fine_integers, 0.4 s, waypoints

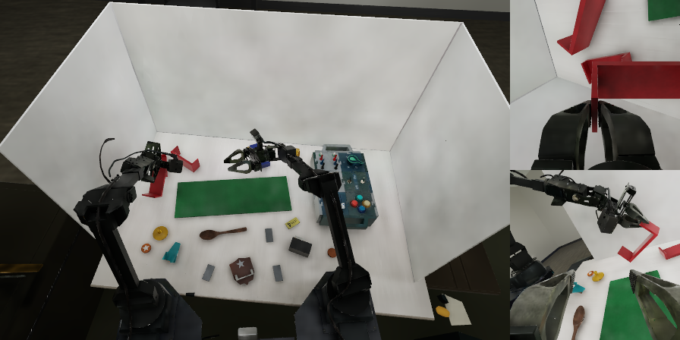R 465 50 196, -26 97 3, 85 24 -47, 66. L 530 345 151, 62 16 -77, -78 21 -58, 6. Camera -167 -8 1059, 57 -4 -82, -6 -100 1
46511,4987,19585,-12368,-9780,-6461,6640,53001,34517,15086,-16139,18972,-3892,607

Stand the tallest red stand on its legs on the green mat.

45707,2034,22225,-12463,-10623,-5075,6640,54175,29872,16726,-15541,18003,-7265,0
